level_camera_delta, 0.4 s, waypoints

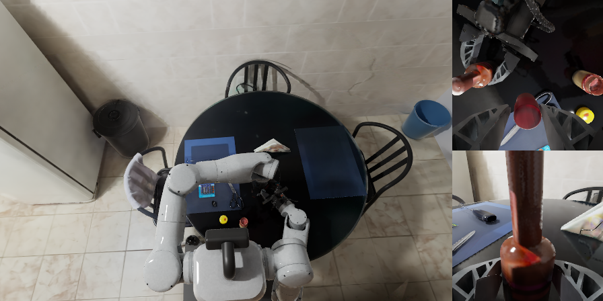R 174 1299 506, -53 21 82, 84 -1 54, 46. L 122 1162 432, 0 100 -1, -41 -1 -91, 30. Camera 1356, -2 88 48, 100 2 0

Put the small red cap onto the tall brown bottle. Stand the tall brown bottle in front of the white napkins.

R501502499499500500486 L531471563500472500484
